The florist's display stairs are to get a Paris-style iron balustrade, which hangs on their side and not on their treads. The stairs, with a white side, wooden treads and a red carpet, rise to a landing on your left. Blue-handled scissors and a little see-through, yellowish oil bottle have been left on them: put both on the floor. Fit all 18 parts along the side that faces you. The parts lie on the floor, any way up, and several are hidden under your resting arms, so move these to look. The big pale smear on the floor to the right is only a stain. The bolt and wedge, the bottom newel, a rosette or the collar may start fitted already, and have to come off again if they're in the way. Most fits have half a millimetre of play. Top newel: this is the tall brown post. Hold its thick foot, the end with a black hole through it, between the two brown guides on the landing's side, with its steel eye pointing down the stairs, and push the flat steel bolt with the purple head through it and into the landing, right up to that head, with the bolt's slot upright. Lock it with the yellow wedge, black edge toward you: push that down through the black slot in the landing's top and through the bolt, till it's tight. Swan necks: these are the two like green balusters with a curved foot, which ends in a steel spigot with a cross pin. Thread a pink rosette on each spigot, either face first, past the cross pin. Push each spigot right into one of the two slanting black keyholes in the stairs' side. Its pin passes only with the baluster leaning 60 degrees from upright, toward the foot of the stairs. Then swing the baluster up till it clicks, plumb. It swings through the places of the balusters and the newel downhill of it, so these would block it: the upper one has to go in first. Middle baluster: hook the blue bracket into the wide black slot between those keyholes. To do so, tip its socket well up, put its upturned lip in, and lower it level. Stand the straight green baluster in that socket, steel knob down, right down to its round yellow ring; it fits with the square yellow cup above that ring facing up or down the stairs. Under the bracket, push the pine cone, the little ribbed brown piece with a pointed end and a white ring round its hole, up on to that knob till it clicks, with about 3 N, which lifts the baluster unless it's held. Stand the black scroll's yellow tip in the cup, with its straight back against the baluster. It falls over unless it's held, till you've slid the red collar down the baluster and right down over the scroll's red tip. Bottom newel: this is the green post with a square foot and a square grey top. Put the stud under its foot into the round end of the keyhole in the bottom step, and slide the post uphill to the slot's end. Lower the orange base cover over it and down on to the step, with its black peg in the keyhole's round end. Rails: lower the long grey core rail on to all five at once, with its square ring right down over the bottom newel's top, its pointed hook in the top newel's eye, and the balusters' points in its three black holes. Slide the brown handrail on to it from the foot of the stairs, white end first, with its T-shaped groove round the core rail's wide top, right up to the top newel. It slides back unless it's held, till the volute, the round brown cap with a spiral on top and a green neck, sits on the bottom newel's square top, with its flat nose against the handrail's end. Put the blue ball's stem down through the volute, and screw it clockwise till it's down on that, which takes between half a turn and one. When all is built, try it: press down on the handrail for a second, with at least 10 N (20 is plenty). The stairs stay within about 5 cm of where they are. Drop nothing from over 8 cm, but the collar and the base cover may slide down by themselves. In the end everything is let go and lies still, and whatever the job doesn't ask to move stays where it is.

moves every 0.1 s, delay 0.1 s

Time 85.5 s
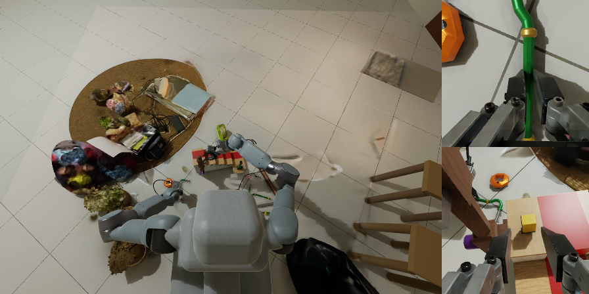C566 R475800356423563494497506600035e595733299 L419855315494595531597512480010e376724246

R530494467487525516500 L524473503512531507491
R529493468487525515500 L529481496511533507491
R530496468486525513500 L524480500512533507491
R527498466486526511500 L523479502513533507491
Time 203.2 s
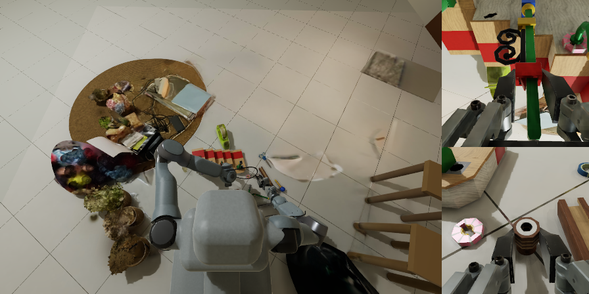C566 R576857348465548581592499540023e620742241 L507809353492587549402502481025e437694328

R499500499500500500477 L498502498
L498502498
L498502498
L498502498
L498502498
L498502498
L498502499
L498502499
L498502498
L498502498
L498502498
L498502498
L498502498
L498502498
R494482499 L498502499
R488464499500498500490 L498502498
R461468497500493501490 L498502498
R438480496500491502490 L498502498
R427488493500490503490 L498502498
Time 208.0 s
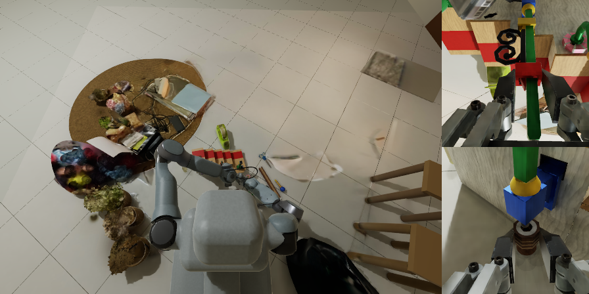C566 R501852353427547550555497583024e598756261 L507809353492587549402502481025e437694328

L498502498
L498502498
L498502498
L498502498
L498502498
L498502498
L498502498
L498502498
L498502498
L498502498
R500500499501499501490 L498502498
L498502498
R500501499 L498502498
R498499499 L498502498
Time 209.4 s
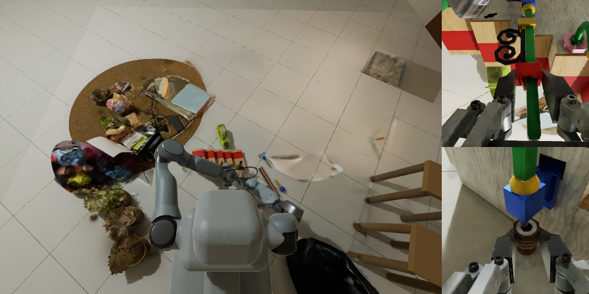C566 R501852353427547550555497583024e598756261 L507809353492587549402502481025e437694328

R498496499 L498502498
R499495499 L498502498
R500495500 L498502498
R500495500 L498502498
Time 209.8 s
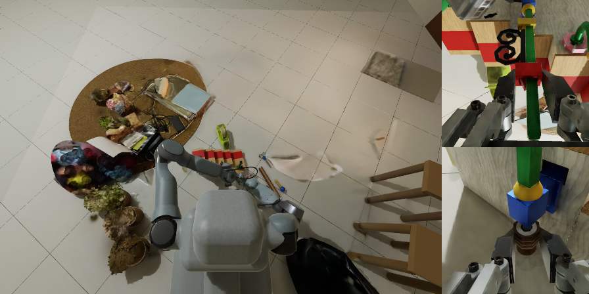C566 R501851353427547550555497584024e599756261 L507809353492587549402502481025e437694328

R500496500 L498502498
R500498500 L498502498
L498502498
L498502498
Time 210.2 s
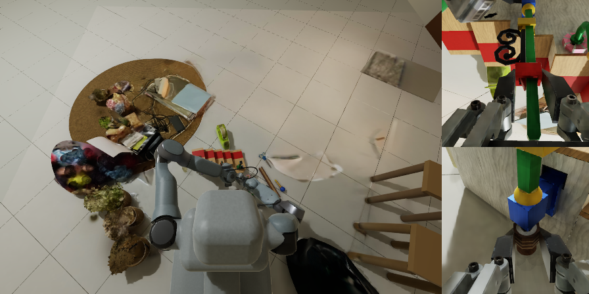C566 R501850353427546550555497584024e600755261 L507809353492587549402502481025e437694328

L498502498
L498502498
L498502498
L498502498
L498502498
L498502498
L498502498
L498502498
L498502498
R500497501 L498502498
R500495501 L498502498
R500494501 L498502498
R499494501 L498502498
R499492502 L498502498
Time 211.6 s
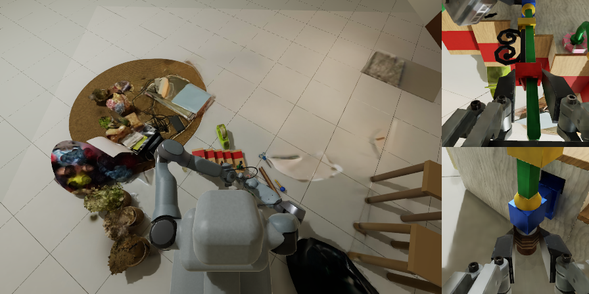C566 R501848353427547550555497584024e600755261 L507809353492587549402502481025e437694328

R498491502 L498502498
R498492502 L498503498
R497493502 L498503497
R497493502 L497503496
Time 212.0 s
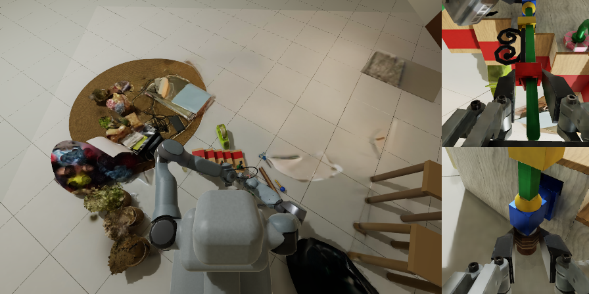C566 R501848353428548550555497583024e601755260 L507809354493586550402502481025e437694328

R497493502 L497503496
R499497501 L498502498
R499498501 L498502498
R499498501 L498502498
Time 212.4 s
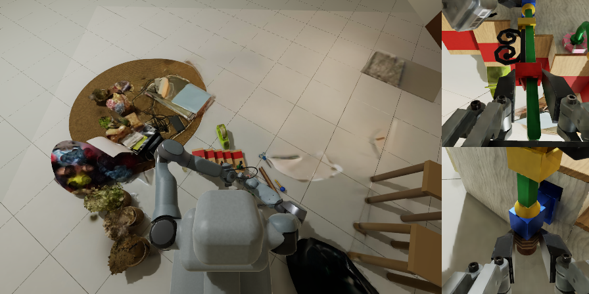C566 R501847353427547550555497584024e601754260 L507809353492587550402502481025e437694328

R499498501 L498502498
R499498501 L498502498
R499498501 L498502498
R499498501 L498502498
R499498501 L498502498
R499498501 L498502498
R499498501 L498502498
R499498501 L498502498
R499498501501500501514 L498502498500500501514
R499499501501500501513 L498502498500500501513
R500500501500500500511 L498502498499500501511
R502504499 L502498502
R502505498 L502497503
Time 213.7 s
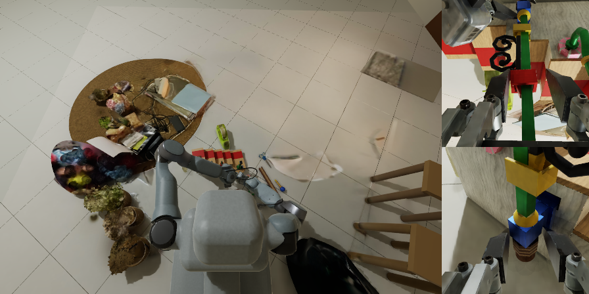C566 R500845354426545550555497584036e601754261 L506810352491587548402501481036e438695328

R502504498 L501498502
R502504498 L501498502
R509499493 L502490497
R516495488 L503481492
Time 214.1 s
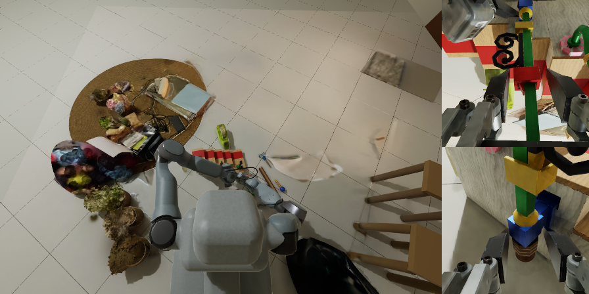C566 R501845353426545550555497584036e603754260 L506809352491587549402501481036e438693328

R521492486 L505477488501500499500
R519489487 L504478487
R510493492 L503487492
R503498496 L502495497
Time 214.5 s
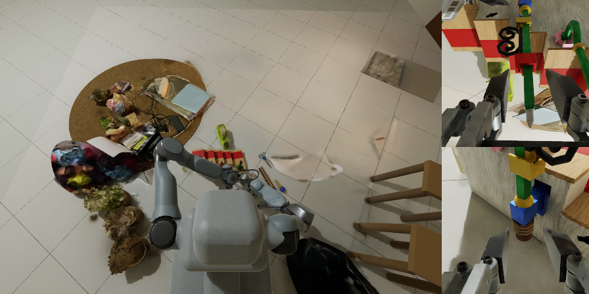C566 R508842349427546550555497584036e609751256 L507801348492586550402502481036e438690328

hold
hold
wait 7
R524502487497497496509 L478506487493490493500
R547505474495495492509 L455512473486480487500
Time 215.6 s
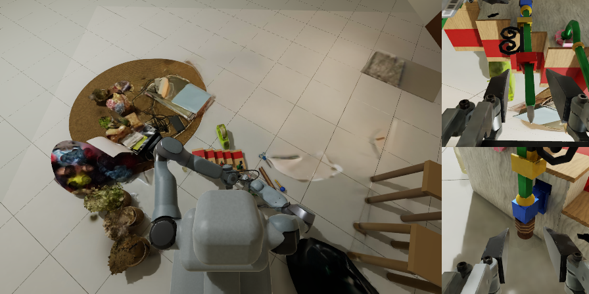C566 R511842346426548548553497585039e613747255 L505801346493589546403505475036e430690325

R560507469494494490506 L444515466483475485500
R553504466493493492500 L449513464484476484500e423506459
R553504467494493492500 L449513466484476484500e428498452
R554506466494494491500e523473487 L447513467484476485500
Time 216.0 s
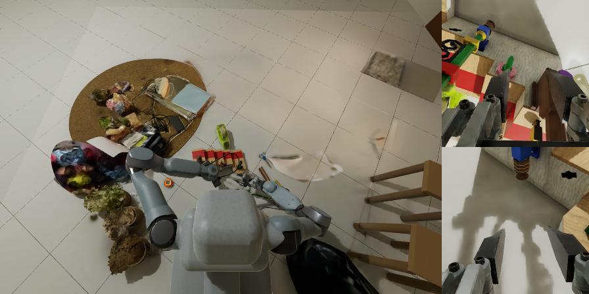C566 R536844334430562537546498589044e625736251 L481807333502598521421515440036e400693309

R554507465493494491500e520474487 L447511470485475485500
R554505467493494492500 L450509471486474484500e447488434
R557505470494493491500 L456503480490473483500e458481435
R557505468494493491500 L457499488493471484500
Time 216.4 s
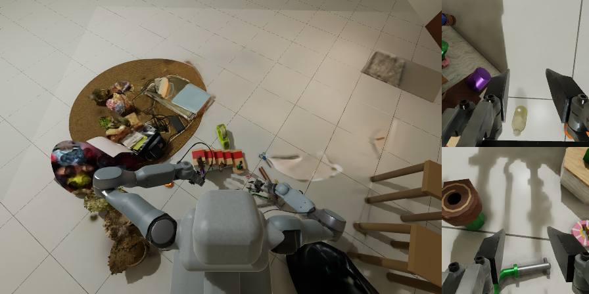C566 R559847319436573524537502593044e633724247 L461810322522597505454515413036e376690283

R557507467494494491500 L464494494497470484500
R558508466493494491500 L470491498499470485500
R550507470494495492500 L476487501501470484500e488486444
R543505476495496493500 L478484504502470484500e492486447
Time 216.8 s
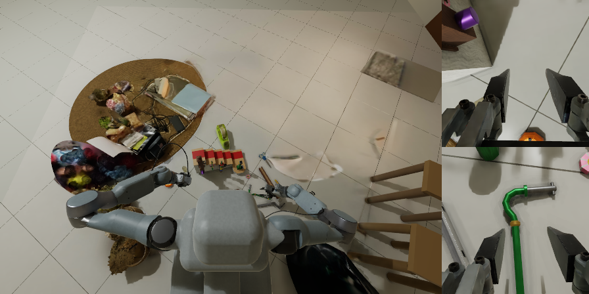C566 R579849308443581514530505595044e637716246 L449806322539591514495518402036e367686259

R522503485497497497500 L478484503502470485500
R508502494 L479484505503470485500
R500502497 L480485503502471485500
R500502497 L479486502502471485500
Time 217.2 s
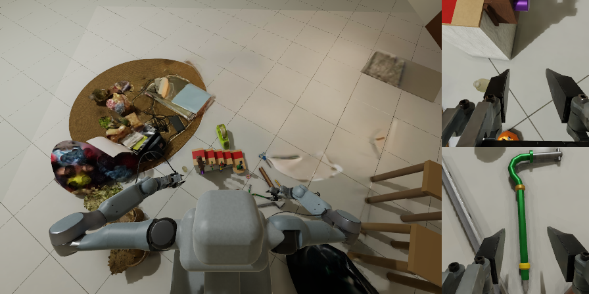C566 R587850304446584510528507596044e639712245 L439798325547578540548516414036e366682234

R500502497 L480485503502470485500e509505450
R499501497 L480486501501470485500e511509450
R499501498 L486486504502474486500
L487487503503479489500
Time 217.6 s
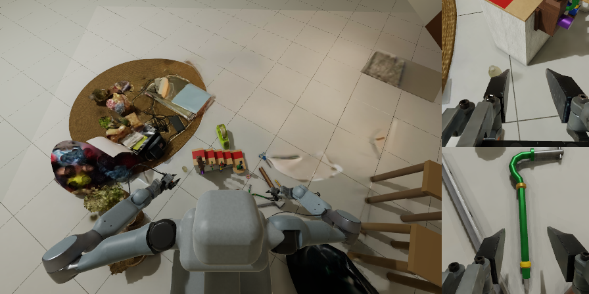C566 R587850303446584509528507596044e639713245 L430792327541567562581504442036e368683218

L493494501501489494500
L499499499500497498500
hold
hold
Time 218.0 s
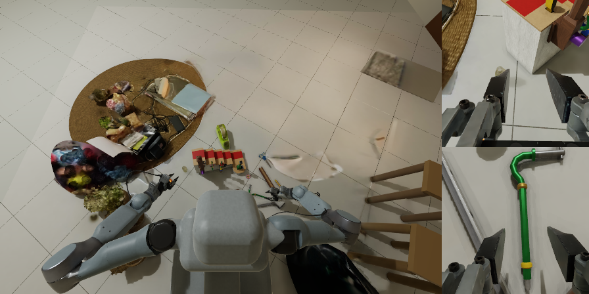C566 R587850303446584509528507596044e638713246 L428790327538564566587500450036e370684213

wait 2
R495508501500500500479
R490515501500500499479
R487517502500500499486
R490515504
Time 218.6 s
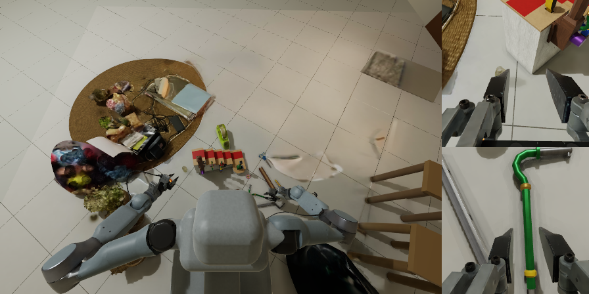C566 R583855302447584508527508596025e637717246 L428790327538564566587500450036e370684213

R492515505
R493515504
R495512504
R496509504
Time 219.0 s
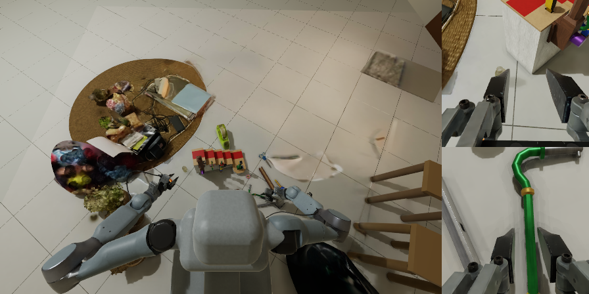C566 R580861303447584508527508596024e634722247 L428790327538564566587500450036e370684213

R499505504
R500501503
R502500503
R502499503
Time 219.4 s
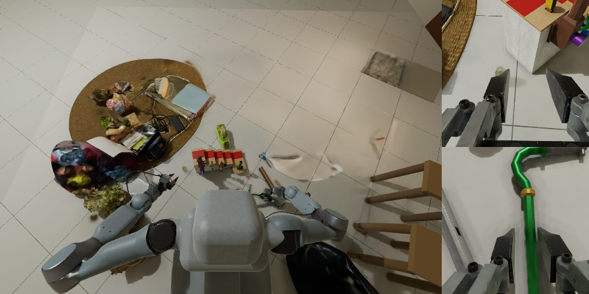C566 R579862303447584508527508596024e633724248 L428790327538564566587500450036e370684213

R502499503
R501499503
R501499502
hold
R501500501500501500476
R500500501500501500476
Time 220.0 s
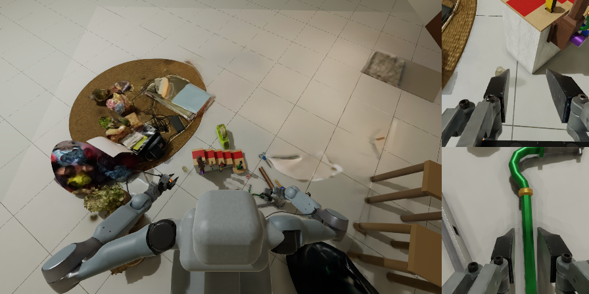C566 R580862304447584509528507596014e633724248 L428790327538564566587500450036e370684213

R500500500500500500486
R500500500500500500491
R500500500500500500491
R500500500500500500491
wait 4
R496481500502498501491 L509495495494488492500
R493462501505496501491 L518489490488476483500
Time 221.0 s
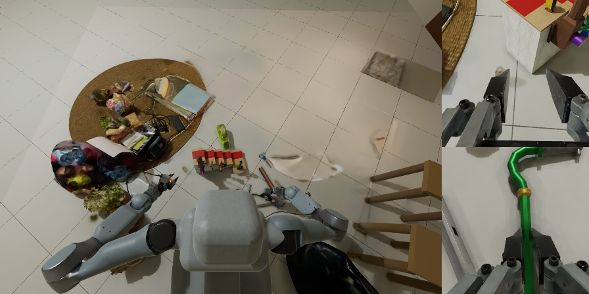C566 R579860303447584509527507596010e634722247 L428790326535565567591494458036e371684211

R475462505514487503491 L528484487487475480500
R456470505521478506491 L528483488487475480500
R448475501522476508491 L530484487486475479500
R454476502523477507491 L533486487486476479500e510520484
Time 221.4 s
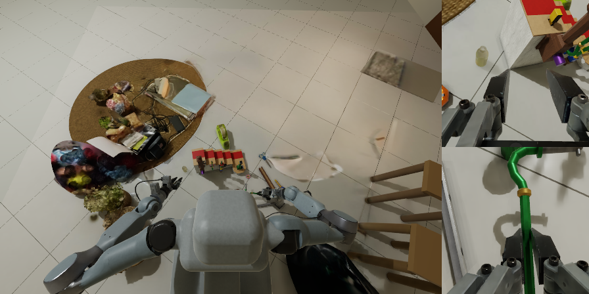C566 R567847306439578516501480598010e638715245 L438785320528570565592461502036e373688205

R455476503523477506491 L547497487487490477500e501520502
R454476502523476506491 L561507488489503475500
R452476503523476507491 L555524491494518482500
R451476505523477507491e493515500 L551533494501530487500
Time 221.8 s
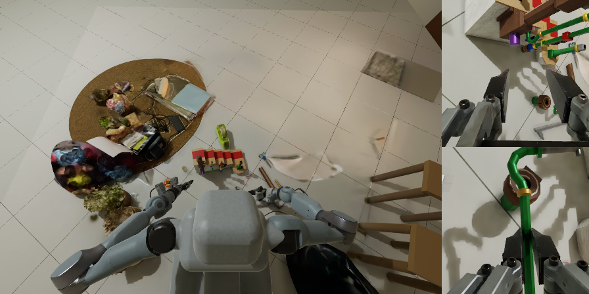C566 R550838308428567518471447579010e637717246 L462787314553567552575434508036e372694212

R453476505523477507491e492516502 L532536496502527492500e489521558
R471484504513488505491 L520529495501522496500e507547508
R472484505513488504491 L533529499503526492500e521579499
R463480505521480505491 L544531503505531489500
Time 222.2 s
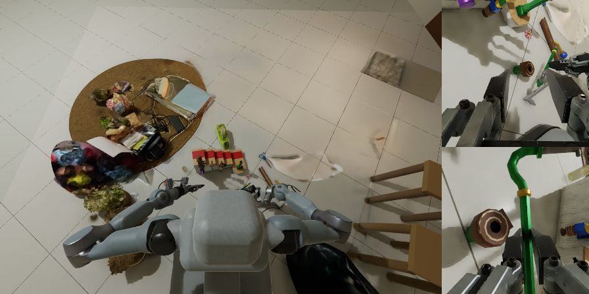C566 R538832309421559515458429557010e635721247 L475797310574560532567428482036e370704229

R451473507523476507491 L544537504504532489500
R454474507523477507491 L537532505503527491500
R454474508524477507491 L530528505502523493500e524536560
R455476505523477506491e488509532 L514517504501512496500e509511542
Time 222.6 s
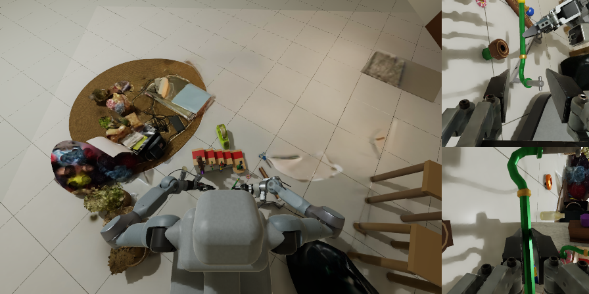C566 R518822311412548503452412506010e630728254 L496810309590544494536420451036e382734242

R455476506523477506491e487506538 L500508505
R466481505518481505491 L496503501
R474486504512487504491
R488495502506494501491 Le495493507
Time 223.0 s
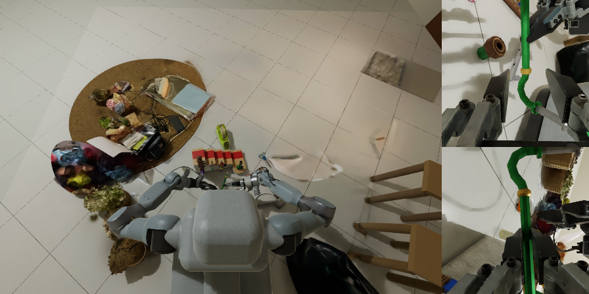C566 R504814314410543491461413470010e626731264 L496812310590543493534421450036e384735250

R495498501e499498507 Le496493507
Re501497505 L498501500
hold
hold
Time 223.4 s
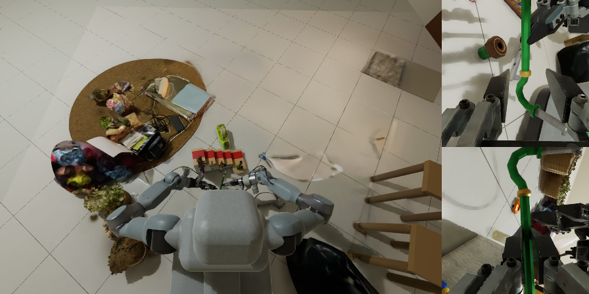C566 R503813314410543490462413468010e625731266 L495812310590544493535421450036e383734251

hold
hold
hold
L509505499500499500486
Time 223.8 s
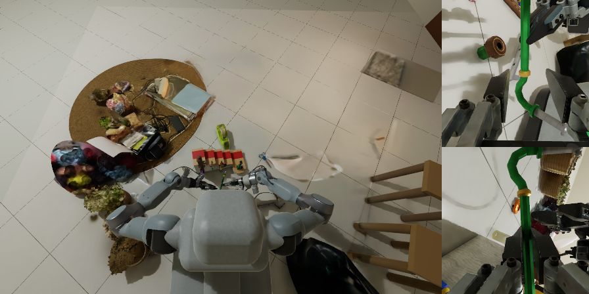C566 R503813314410543490462413469010e625731266 L496812310590543493534420450036e384735251

L517510498500498499486
L522510495499499498491
L520511496e507507509
L515508498e503502512
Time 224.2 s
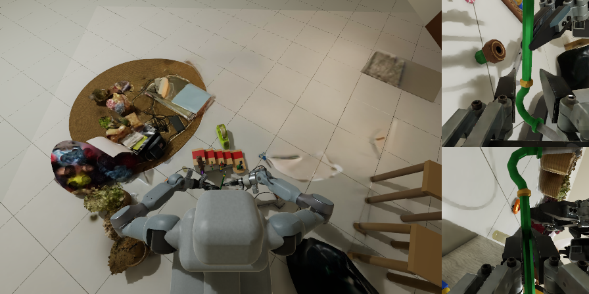C566 R503813314410543490462413469010e625731266 L503816310590542494535420451024e386738252

L510505499
L505502500
L502500500
hold
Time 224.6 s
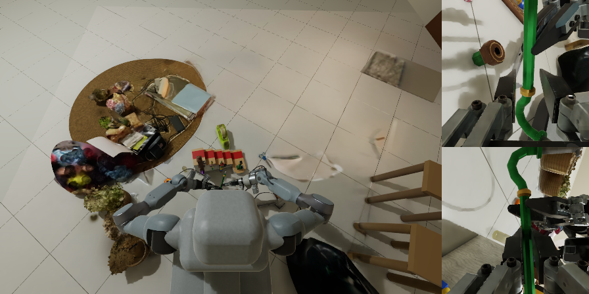C566 R503813314410543490462413469010e625731266 L505817309590543494534420451024e387739254

hold
L501500500501500500476
L501500500500500500476
L500500499500500500487
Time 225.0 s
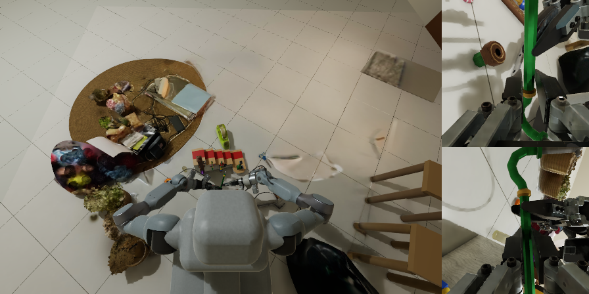C566 R503813314410543490462413469010e625731266 L505817310590543494535420451011e387739254

L500500499500500500491
L500500499500500500491
L500500499500500500491
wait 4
R500500500500500500514
R500500500500500500513
R500500500500500500511
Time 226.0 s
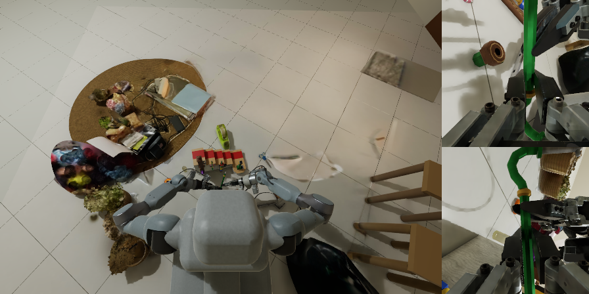C566 R503814314410543490462413469019e625731266 L505818309590543494535420451010e387739254

hold
hold
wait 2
R510495501
R520490502
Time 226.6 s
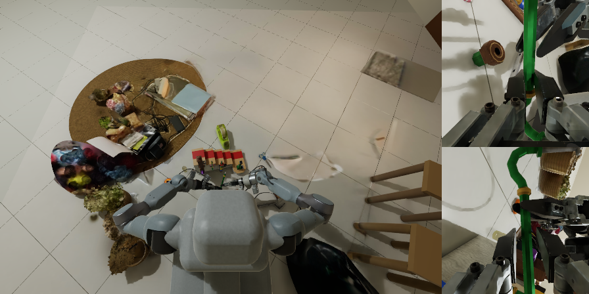C566 R504813314410543490462413469022e626729266 L505818309590543494535420451010e387739254

R526489503
R524488502
R514493500e508485503
R504498500e503491506
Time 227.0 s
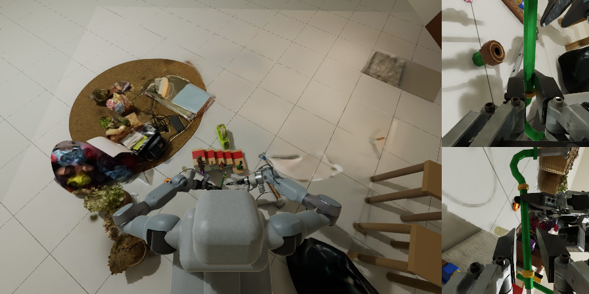C566 R514809315410543491461413469022e630724264 L505817309590543494535420451010e387739254

R498500496
R499500497
hold
hold
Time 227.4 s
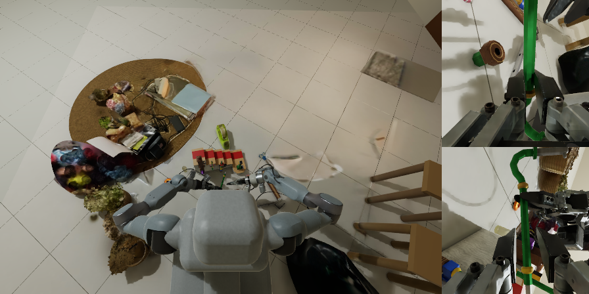C566 R513809315410543490462413469022e631722265 L505817309590543494535420451010e387739254

hold
hold
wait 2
R509517502504490490534
R519534504509479481534
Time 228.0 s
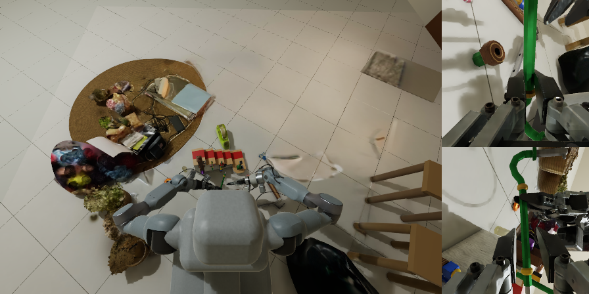C566 R515812313414549485459416465032e629722269 L505817309590543494535420451010e387739254

R522537513512477478523
R524537513512477477506e483489545
R532536520513479477500e484483545
R541535529515480477500
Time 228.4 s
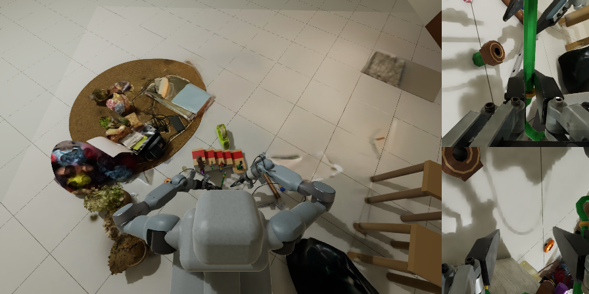C566 R527828319443577472452441436055e624720283 L505817309590543494535420451010e387739254

R547534534516483477500
R546531535516485479500
R547530535516485479500e486484527
R548530535516485479500e483485528
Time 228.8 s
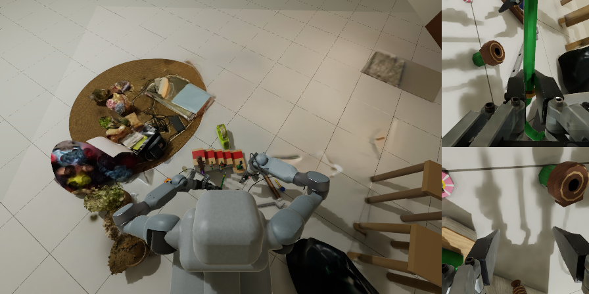C566 R548841333477596483455475414055e619715294 L505817309590543494535420451010e387739254

R542525531514486481500
R536522525511489484500
R517512513506494492500
R505504504e496496506
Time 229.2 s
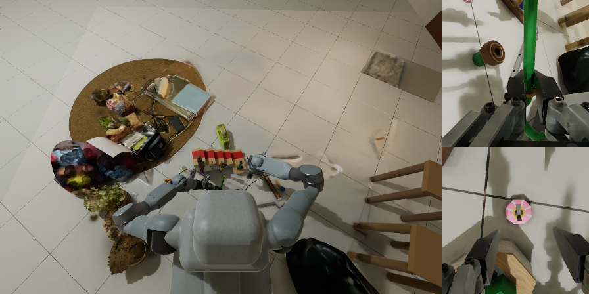C566 R562849343500600497467497406055e614713300 L505817309590543494535420451010e387739254

Re497496505
hold
hold
hold
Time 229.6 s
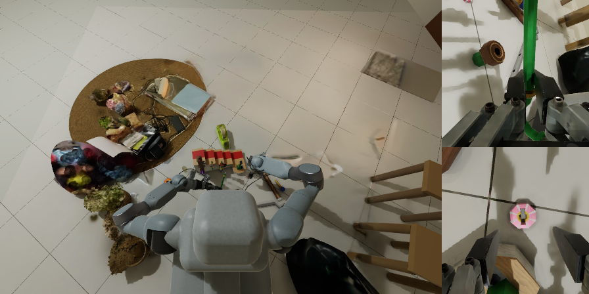C566 R562849344500600497467498406055e613713302 L505817309590543494535420451010e387739254

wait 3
R499513500500500499500
R498525500
R499530498
R504530499e481510510
R504522499e484503511
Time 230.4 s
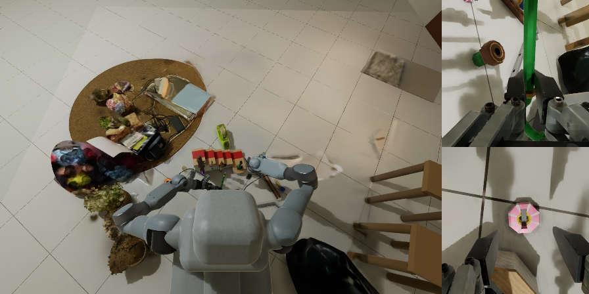C566 R560860344500600497467497406055e608717303 L505817309590543494535420451010e387739254

R505513500
R504505502
R502502500
hold
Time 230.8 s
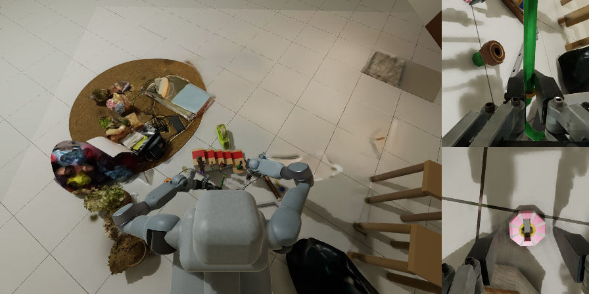C566 R561863344501600498467498406055e605718306 L505817309590543494535420451010e387739254

hold
hold
R500500499500500499460
R500500499500500499460
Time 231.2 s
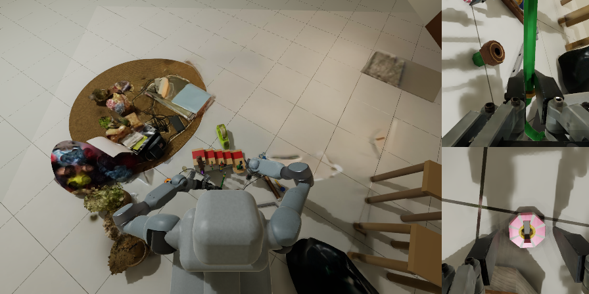C566 R562863344502600498467498406044e605718306 L505817309590543494535420451010e387739254

R499500499500500500460
R500500499500500500465
R500500500500500500465
R500500500500500500465
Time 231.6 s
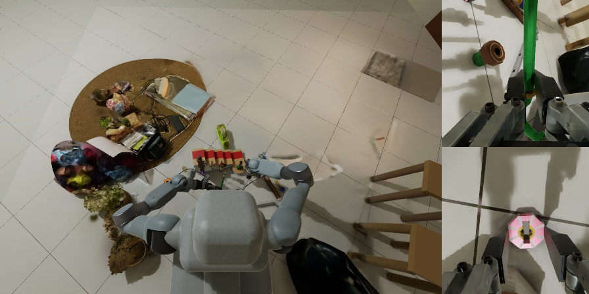C566 R561863344502600498467498406036e607716305 L505817309590543494535420451010e387739254

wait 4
R498479499500501501490
R496458498
R484441500501504507490
R469437495500507513490e529460492 Le497494508
R468436490500508514490e527460490 L497476507499495508491e483479502
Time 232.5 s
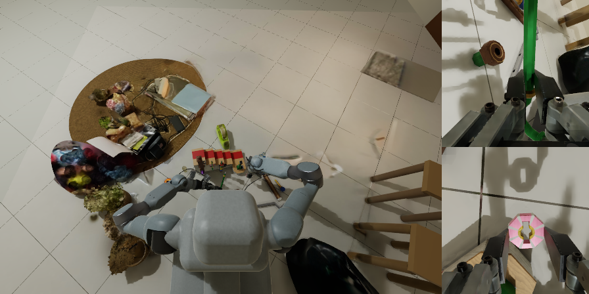C566 R556844341492600496460494409036e615707302 L506817309590542494534420451010e385736254

R469436491501507513490 L494452513499491516491
R470437489500508512490 L500430514501491515491
R468435490500508513490 L502430510500491515491
R467434492500509512490e518473483 L500433510500491515491e487475514
